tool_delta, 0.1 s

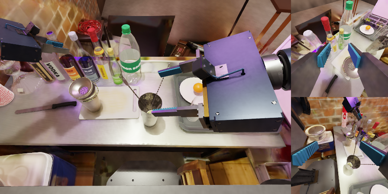R 31 231 161, -87 48 15, 17 0 99, 91. L -288 302 392, 57 64 52, 68 0 -74, 38. Base. Head 0 57. Camera 618, -1 84 54, 100 1 0

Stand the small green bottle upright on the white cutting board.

R500500500500500500501 L506498513504499499499 E500500
